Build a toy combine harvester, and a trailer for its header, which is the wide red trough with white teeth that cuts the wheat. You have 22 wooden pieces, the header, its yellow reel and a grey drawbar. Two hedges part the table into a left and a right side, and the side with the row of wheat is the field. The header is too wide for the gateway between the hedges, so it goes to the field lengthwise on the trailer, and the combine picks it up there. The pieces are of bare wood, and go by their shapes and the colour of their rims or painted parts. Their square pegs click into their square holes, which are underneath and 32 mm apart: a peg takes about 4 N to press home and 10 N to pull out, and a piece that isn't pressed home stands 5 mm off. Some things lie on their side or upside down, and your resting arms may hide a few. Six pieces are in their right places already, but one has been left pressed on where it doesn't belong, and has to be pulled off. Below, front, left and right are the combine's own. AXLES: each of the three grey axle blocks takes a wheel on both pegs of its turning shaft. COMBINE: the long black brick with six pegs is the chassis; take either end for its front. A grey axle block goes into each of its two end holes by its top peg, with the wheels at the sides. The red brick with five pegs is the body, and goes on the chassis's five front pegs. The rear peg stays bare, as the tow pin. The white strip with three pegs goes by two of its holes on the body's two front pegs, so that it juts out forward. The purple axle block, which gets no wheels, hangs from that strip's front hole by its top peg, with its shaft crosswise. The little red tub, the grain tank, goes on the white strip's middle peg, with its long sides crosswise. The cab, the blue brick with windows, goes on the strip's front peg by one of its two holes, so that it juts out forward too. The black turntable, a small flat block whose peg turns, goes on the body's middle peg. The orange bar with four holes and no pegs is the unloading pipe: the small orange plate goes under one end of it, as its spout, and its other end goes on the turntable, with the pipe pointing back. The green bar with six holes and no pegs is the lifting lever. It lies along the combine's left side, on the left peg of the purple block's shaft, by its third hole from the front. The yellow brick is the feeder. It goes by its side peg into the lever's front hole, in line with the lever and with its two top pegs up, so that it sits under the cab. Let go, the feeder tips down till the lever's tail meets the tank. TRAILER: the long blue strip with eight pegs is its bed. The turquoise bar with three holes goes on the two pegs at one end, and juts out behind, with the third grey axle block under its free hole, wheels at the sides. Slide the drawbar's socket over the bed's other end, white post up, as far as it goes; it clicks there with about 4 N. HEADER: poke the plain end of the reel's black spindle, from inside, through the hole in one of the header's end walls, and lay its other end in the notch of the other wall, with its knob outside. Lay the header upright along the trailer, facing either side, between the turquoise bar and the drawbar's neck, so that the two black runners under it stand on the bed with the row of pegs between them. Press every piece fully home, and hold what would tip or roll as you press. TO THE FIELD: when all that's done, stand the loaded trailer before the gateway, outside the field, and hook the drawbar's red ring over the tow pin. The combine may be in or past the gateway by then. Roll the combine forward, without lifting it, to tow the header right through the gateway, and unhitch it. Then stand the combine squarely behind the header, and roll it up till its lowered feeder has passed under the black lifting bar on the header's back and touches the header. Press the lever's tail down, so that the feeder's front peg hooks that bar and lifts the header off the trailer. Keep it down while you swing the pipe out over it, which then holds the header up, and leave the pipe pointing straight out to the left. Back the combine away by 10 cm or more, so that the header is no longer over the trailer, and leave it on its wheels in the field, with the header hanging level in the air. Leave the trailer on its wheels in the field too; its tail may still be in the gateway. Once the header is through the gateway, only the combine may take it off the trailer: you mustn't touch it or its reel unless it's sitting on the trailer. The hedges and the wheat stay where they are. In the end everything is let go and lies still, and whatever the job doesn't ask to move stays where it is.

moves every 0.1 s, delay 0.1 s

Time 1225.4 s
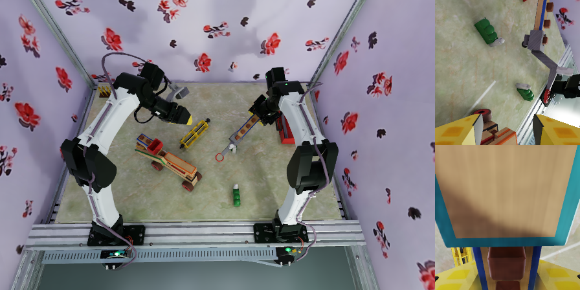C561 R541687386475593526571536439031 L474668367571570495559436451040

R534514466489516497490 L455496487506487519500
R534514465489517498490 L453497486506487519500
R532514465489516498490 L454499485506487519500
R531515464489517498490 L453498484506487519500
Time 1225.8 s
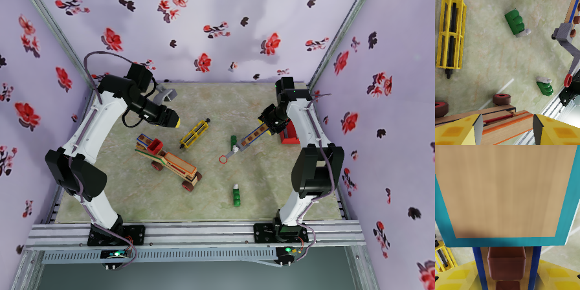C561 R551693379480596520561528426031 L463667364560580505573448455040

R530516462489517498490 L452499483506487520500
R528516462489516498490 L453499484506487519500
R527516462489516497490 L451500483506487519500
R525517462489516497490 L450501481506486520500
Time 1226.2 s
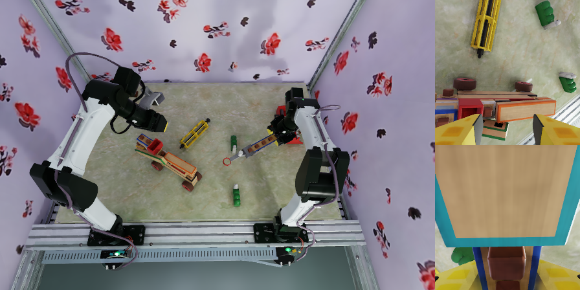C561 R561701369484598511547518413031 L450667360545588515585464461040

R523517461490516498490 L451502481505487519500
R522519459489517498490 L451502480506487520500
R520518460490516498490 L453503480506487519500
R517517463490514498490 L456504481505488518500
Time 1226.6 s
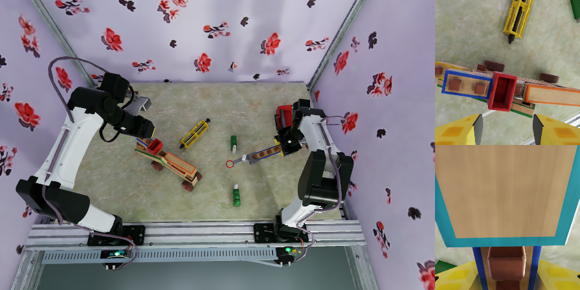C561 R567707361486599505534510407031 L440668355531593521592477467040

R514514467492512498490 L462502484505489515500
R511512472493509498490 L467503487505490513500
R508510475494508498490 L472506488504491512500
R506509477494506498490 L476506490504492511500
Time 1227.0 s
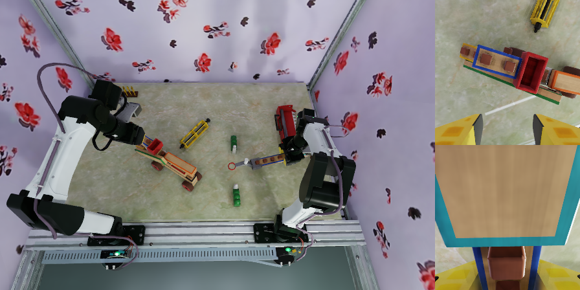C561 R571712354487599501524504403031 L431669351519595524595487473040

R505508479494506498490 L479504493505492509500
R504507479494505498490 L481502496505493508500
R504506480495505498490 L481500497506493508500
R504505479494504498490 L482500498507493507500
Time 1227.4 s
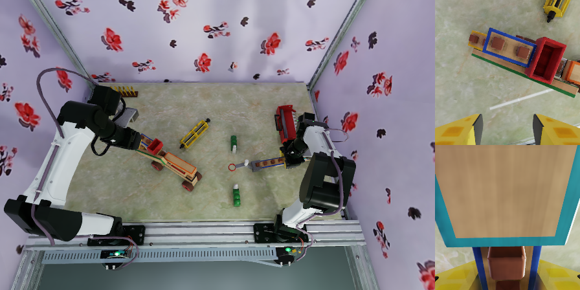C561 R572715352487599500520503402031 L428671348514596523597492476040

R504505479494504499490 L483501498507493507500
R504504480494504499490 L484500499507494507500
R503503481494504499490 L487498501507494506500
R501501482495503499490 L488497502507495505500
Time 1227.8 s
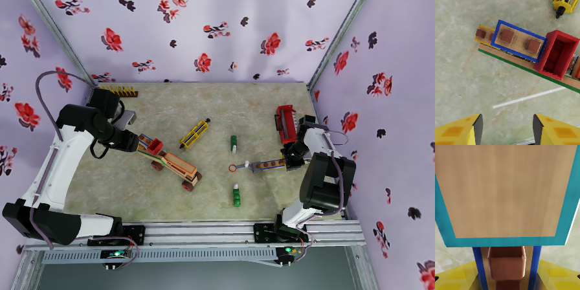C561 R573717351487599499518502402031 L426673346511597524597495477040

R501500483495502499490 L489496502507495504500
R500500482495502499490 L490496502506495504500
R501499483495502499490 L490496501506495504500
R500499483495502499490 L491496501506496504500
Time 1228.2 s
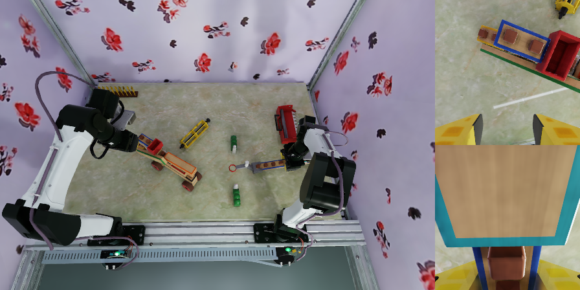C561 R573718351487599500517502401031 L426673347510597524597495478040

R501499483494502499490 L491496501506496504500
R501499483494502499490 L491496501506496504500
R500499483494502499490 L490496501506495504500
R500499482494501499490 L491496501506495504500
R500499483494501499490 L492497501505496503500
R501499483494501499490 L493498502504497503500
R500499483495501499490 L494499502504497503500
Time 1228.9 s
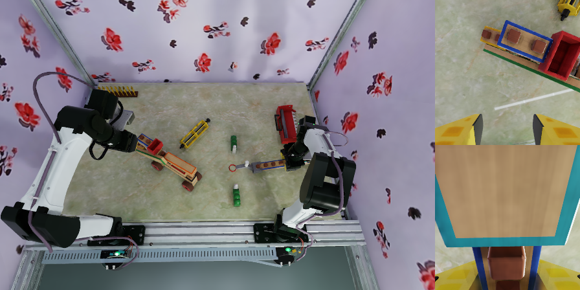C561 R573718351488599500517502401031 L425672347509596526598497479040

R500498483495501499490 L494499502504497503500
R500499483494501499490 L494499502504497503500
R500499483494501499490 L494499502504497503500
R500499482494501499490 L494499502504497503500
R500499482494501499490 L495498502503497502500
R500499482494501499490 L496498501503498502500
R500499482494501499490 L497498501503498501500
